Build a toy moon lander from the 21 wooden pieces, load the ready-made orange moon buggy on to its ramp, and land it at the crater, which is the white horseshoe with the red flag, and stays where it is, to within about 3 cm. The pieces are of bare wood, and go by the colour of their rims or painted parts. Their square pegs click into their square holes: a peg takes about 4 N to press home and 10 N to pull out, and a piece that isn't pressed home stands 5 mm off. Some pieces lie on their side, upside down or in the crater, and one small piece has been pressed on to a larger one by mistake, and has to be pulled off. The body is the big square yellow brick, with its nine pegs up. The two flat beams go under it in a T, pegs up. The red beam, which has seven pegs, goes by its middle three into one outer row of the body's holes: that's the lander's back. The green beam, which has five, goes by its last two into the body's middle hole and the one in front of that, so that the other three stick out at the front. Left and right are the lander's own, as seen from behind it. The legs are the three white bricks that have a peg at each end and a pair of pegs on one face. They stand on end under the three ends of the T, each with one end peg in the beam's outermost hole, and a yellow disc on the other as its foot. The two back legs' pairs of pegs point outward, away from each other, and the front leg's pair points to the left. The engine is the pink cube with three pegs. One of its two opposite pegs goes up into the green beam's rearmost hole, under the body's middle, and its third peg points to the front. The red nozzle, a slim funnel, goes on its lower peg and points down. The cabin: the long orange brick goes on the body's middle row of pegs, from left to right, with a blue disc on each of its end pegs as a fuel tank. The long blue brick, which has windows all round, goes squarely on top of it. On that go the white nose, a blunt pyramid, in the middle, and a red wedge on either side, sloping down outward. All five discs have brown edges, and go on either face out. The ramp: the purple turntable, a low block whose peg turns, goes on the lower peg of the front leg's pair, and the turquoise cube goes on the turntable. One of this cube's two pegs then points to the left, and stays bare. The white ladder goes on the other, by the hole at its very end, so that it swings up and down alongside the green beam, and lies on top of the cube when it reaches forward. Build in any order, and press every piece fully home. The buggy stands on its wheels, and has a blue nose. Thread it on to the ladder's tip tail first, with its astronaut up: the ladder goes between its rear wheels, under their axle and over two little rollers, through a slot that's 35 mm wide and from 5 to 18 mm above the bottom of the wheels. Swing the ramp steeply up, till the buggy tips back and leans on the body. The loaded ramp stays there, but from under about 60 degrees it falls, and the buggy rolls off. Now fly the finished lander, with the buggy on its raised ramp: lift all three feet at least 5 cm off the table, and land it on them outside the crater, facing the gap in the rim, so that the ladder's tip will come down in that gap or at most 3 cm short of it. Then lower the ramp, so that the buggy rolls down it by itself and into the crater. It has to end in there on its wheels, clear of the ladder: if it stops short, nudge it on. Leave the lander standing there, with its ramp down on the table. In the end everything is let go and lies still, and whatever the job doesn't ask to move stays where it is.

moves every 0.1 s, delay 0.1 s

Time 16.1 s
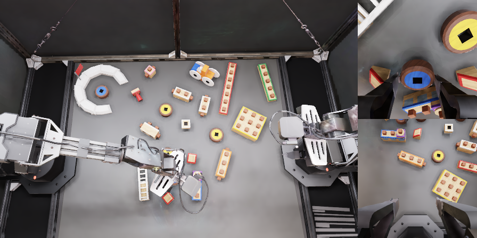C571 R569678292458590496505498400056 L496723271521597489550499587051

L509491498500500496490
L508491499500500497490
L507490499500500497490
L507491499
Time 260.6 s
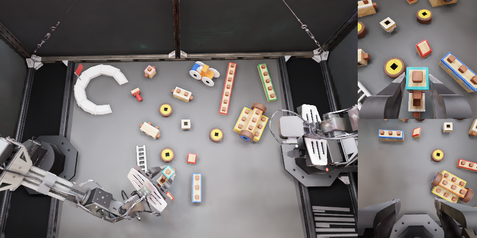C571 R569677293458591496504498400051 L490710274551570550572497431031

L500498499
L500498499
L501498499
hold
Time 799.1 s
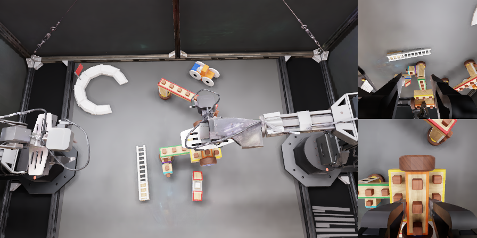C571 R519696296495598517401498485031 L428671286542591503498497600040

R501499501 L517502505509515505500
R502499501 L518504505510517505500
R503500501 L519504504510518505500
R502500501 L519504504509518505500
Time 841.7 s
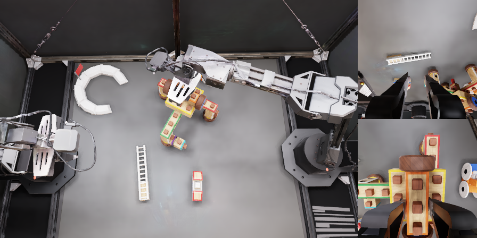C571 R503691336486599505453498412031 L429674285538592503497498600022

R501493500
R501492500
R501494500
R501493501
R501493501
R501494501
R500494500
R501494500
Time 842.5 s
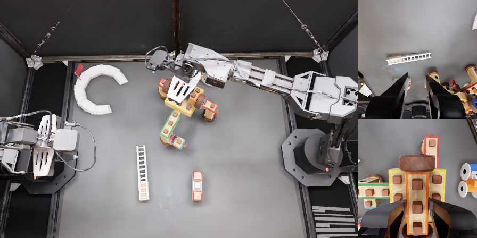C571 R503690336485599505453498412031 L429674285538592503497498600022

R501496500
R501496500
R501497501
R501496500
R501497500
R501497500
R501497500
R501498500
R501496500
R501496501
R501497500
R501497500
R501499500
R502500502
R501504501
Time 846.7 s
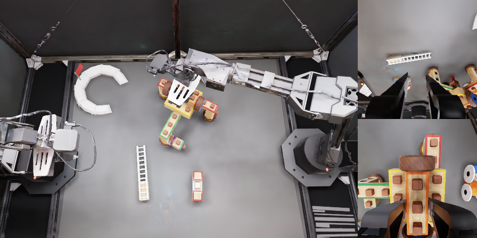C571 R503695336484599506453497412031 L429674285538592503497498600022

R504501501
R504501501
R504501501
R504501502
R503502501
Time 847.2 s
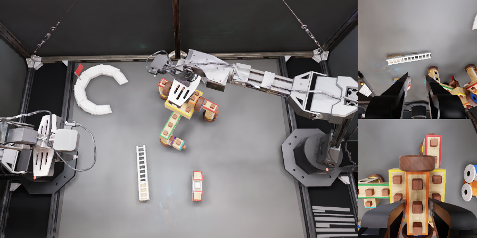C571 R503696336484599506453497412031 L429674285538592503497498600022

R503501501
R503501502
R502501502
R502501502
R502501501
R503501502
R503504502
R504507502
R503509502
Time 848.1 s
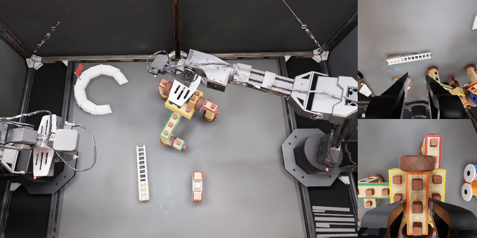C571 R503696336484598506453497412031 L429674285538592503497498600022

R502509501
R504517498496501496490
R505522492493502495490
R506523490493502496490
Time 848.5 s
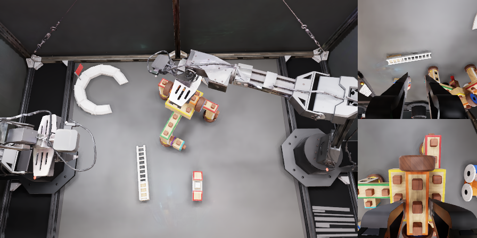C571 R503696336483598506453497412031 L429674285538592503497498600022

R506523488493503497490
R504526488491502494490
R501528489490501491490
R504527490490501492490
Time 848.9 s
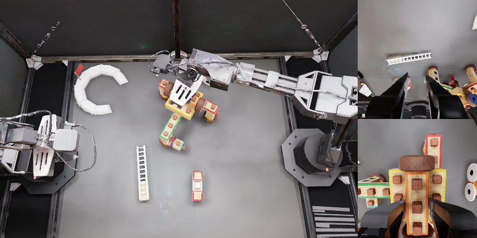C571 R503696335482598503452494412031 L429674285538592503497498600022

R506524488492500495490
R504522487496500495490
R501521486499499494490
R500521485497499494490
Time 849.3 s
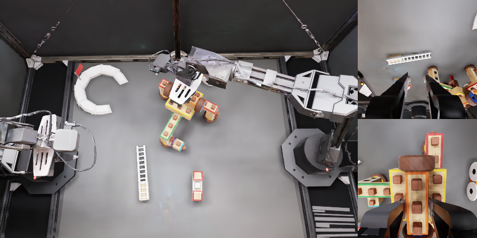C571 R503697335482598501452492413031 L429674285538592503497498600022

R500519486495499496490
R500514491497499496490
R500509495500499497490
R500506496501498498490
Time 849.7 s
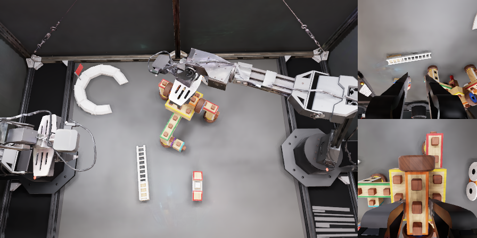C571 R503697335483598502452494413031 L429674285538592503497498600022

R499503499502498499490
R499506497
R498506497
R498506497
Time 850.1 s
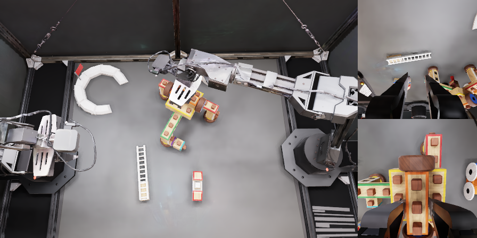C571 R503696335483598504453495412031 L429674285538592503497498600022

R499506497
R499506497
R499506498
R499506498
R498506497
R498506497
R499506497
R499506497
R499506498
R498504498
R499506497
R499505498
R499505498
R500504500
R501502502499501500490
R501504503498501500490
R500505502
R504517498494502496490
R508530492490503493490
R509536488489503492490
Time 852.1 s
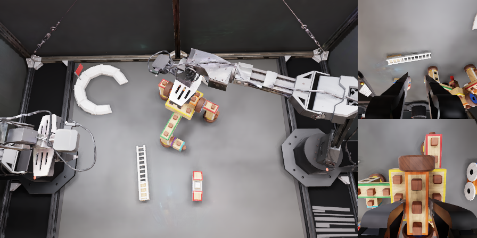C571 R503696335483598503452494412031 L429674285538592503497498600022

R509539485488502491490
R510539485489502491490
R511538484490502490490
R509537481489502490490
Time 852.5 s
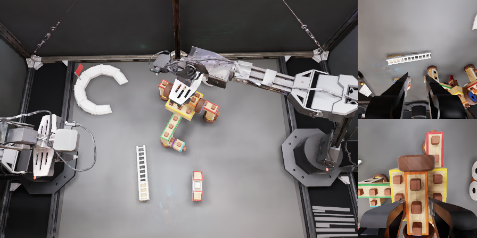C571 R503697334482598499451490413032 L429674285538592503497498600022

R507537477488502491490
R505535484492501492490
R505533491496499491490
R511537492497499488490
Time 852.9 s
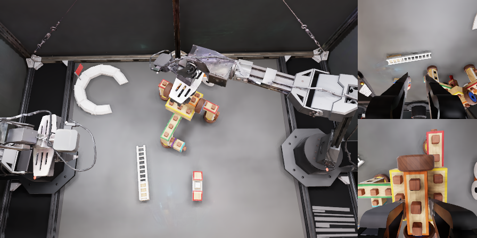C571 R503698334481598497450487414032 L429674285538592503497498600022

R515538493498498487490
R514538488494499487490
R512539482490500488490
R506522489495499493490
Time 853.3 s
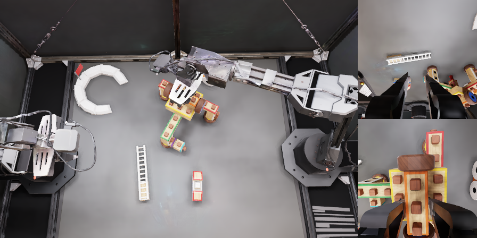C571 R503698334482598498451490414032 L429674285538592503497498600022

R501508496501498497490
R500501498503497498490
R499497500505497499490
R500498501503498499490
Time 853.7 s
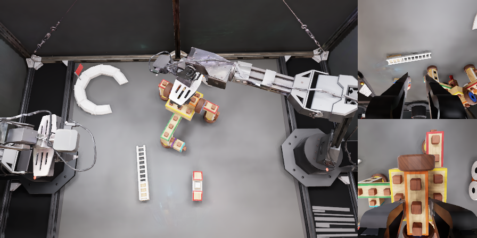C571 R503698334483599500451491413032 L429674285538592503497498600022

hold
hold
hold
L505502497497496502534
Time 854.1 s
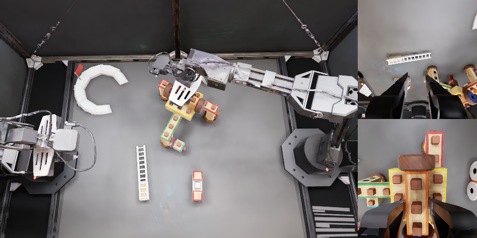C571 R503698334483599501452493412031 L429674285538592503497498600022

L510504493493492504534
R499499500500500500514 L515508491490489506521
R500499501500500500509 L517509490488487506500
R499499500500500500507 L517510489487486507500
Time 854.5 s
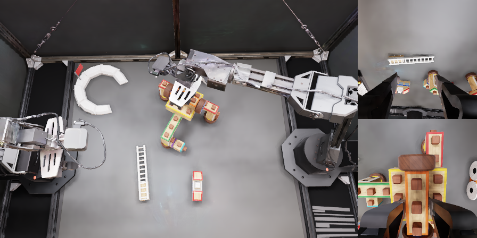C571 R504697334484599501453494412036 L432676283533595498488506599055

L518510489487486507500
R502488502500501501500 L518510489488485507500
R502477501500501502500 L517511490488485507500
R509469494501500502500 L517509490489486507500
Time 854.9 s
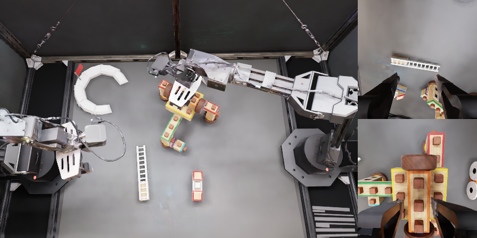C571 R503695334484599501453493412040 L437681280524596489469518593055

R515468486501498501500 L517508491489486506500
R513477489 L512506494493490504500
R516485485500497499500 L511503496493490503500
R520485481500496500500 L511504495493490504500
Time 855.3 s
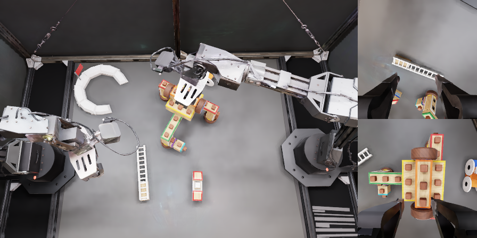C571 R506684330481598502456493411040 L442685277518597481454525585055

R520485480501496501500 L512505496493490504500
R522485477501495501500 L512505496493490504500
R526488477501495501500 L512505495493489505500
R525489478501495501500 L511505496494489504500
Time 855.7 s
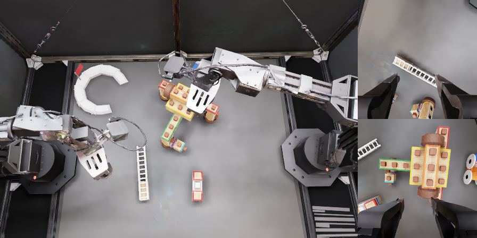C571 R513677322478597502462493408040 L445689276514596475443528577055

R527492478501495501500 L512505496493489504500
R528494478502495501500 L513505497493488504500
R529496479501495501500 L512505498494489504500
R530499478501494501500 L512505497494489504500
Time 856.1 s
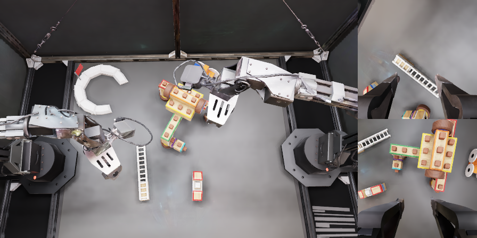C571 R522671314474596502469494405040 L448692275511595469431529566055

R532501479501494501500 L512504497494489504500
R531502480501495501500 L512504497494490504500
R532506480501494501500 L513504498494489504500
R534509481501494501500 L512505498493489504500
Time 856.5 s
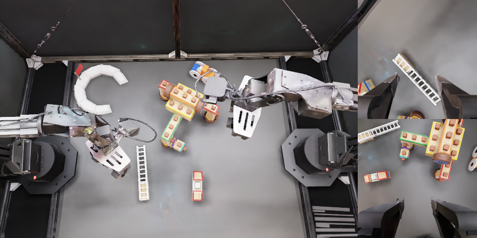C571 R534667306469595502477494403040 L452696274508593464421528555055

R533510483501494500500 L511505498494489504500
R533512484501494500500 L511504498494488504500
R534515485501494500500 L512505499494488505500
R532516486501494500500 L512505500494489504500
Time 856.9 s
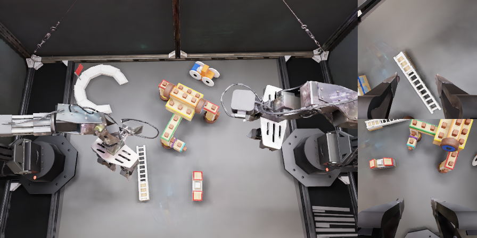C571 R546667300464593500486495401040 L455700273506591458413525542055

R532519487501493500500 L512506499495489505500
R533523488502493500500 L512505499495489505500
R532524489501494500500 L511505500495489505500
R531526490501493500500 L512505500494488504500
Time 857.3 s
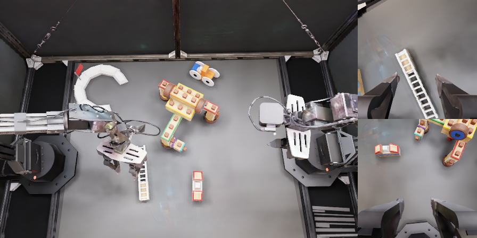C571 R558670295459591498496496400040 L458704273505588453406520528055

R532530492501493500500 L512507500494487506500
R526528494501495499500 L510505500495489505500
R514521497501498497500 L512506501494488505500
R503515499501500496500 L513509502494485506500
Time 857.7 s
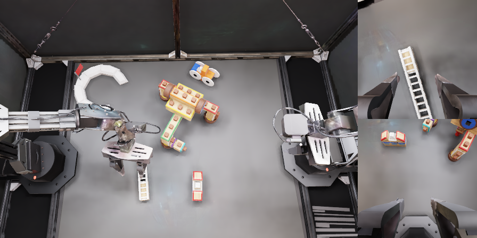C571 R569675292455589496505497400040 L461708273504585448402514514055

R499512501501501496500 L514512502493483508500
R498511501500502495500 L514511502493484508500
R498511501499502495500 L510506501495489505500
R498511502500502495500 L507503498497494502500
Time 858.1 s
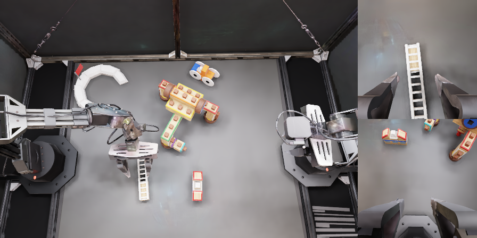C571 R570676292454589496506498400040 L465714274505581442400503496055

R498511502500502495500 L504503495498496501500
R497510502500502495500 L502504494
R498510502500502495500 L501503493499498500500
R498511503500503495500 L499502493499498501500
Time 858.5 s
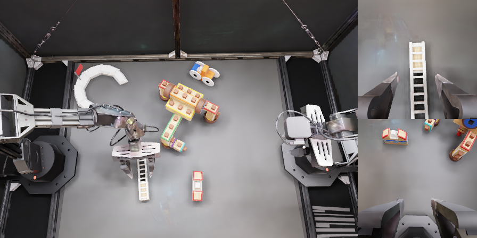C571 R570676292454589495506498400040 L466716273507580441400501490055

R498511503500503495500 L497503492
R497510503500503495500 L497503491499499501500
R498511502500502495500 L497502492
R498511502500502495500 L497500493
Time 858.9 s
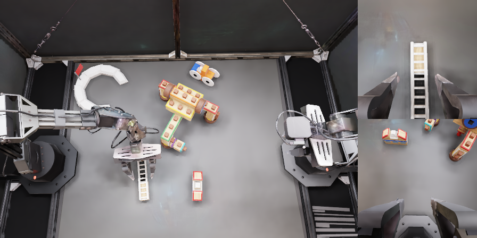C571 R570676292454589495506498400040 L467719272507580441401500489055

R498511502500502495500 L497497494
R497511502500503495500 L496497495
R497510503500503495500 L496497496
R498511502500502495500 L496497495
R497510502500502495500 L496497496
R498511502500502495500 L497496496
R498510502499502495500 L497496496
R498511502500502495500 L497496496
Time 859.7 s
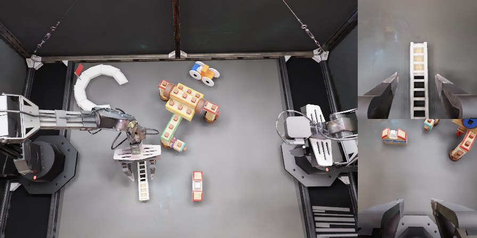C571 R570676292454589496506498400040 L467719272507580440401500488055

R498511502500502495500 L497496496
R497510502500502495500 L496496495
R498511502500503495500 L497497496
R497510502500503495500 L498495497
R497510502500502495500 L498496497
R498511502500502495500 L498495497
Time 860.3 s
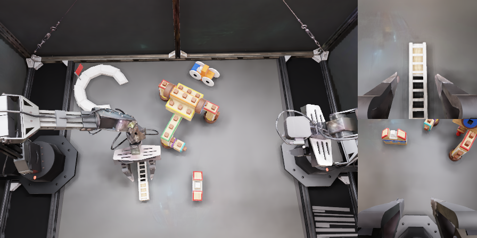C571 R570676292454589496506498400040 L466720271506580440401499488055

R498511502500502495500 L498496497
R498511501500502495500 L498495497
R498511501500502495500 L499495498
R498511502500502495500 L498496498
R498510502500502495500 L499496498
R498511501499502495500 L499496498
R497510502499502495500 L499496497
R498510502500502495500 L498496498
R498511503500503495500 L498495497
R497511502500502495500 L499496498
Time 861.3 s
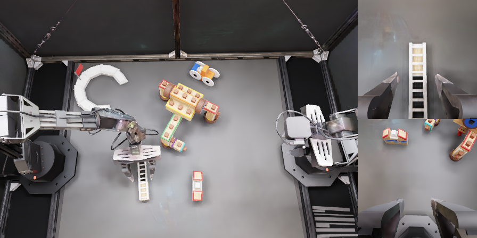C571 R570676292455589495506498400040 L466720271506580440401499488055

R497511502500503495500 L498496498
R497510503500503495500 L499495497
R498511502500502495500 L498496497
R497510502500502495500 L498496497
R498511502500502495500 L498495497
R498512502500502495500 L499495498
R497510502500502495500 L499495498
R497510501499502495500 L498495497
R498511502500502495500 L499495498
R497510502500502495500 L499495498
R498511502500502495500 L499495498
R498511502500502495500 L499495497
R498510502500502495500 L498496498
R498511502500502495500 L499495498
R498511502500502495500 L499501494
R498510502500502495500 L500506490
R498510503500502495500 L499506491
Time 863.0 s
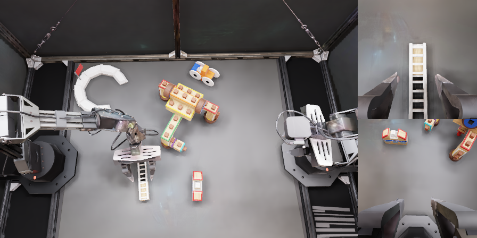C571 R570676292454589495506498400040 L466720271507580440401499488055

R498511502500502495500 L498507491
R498511502500502495500 L499507491
R498511502500502495500 L499507491
R498511502500502495500 L497504493
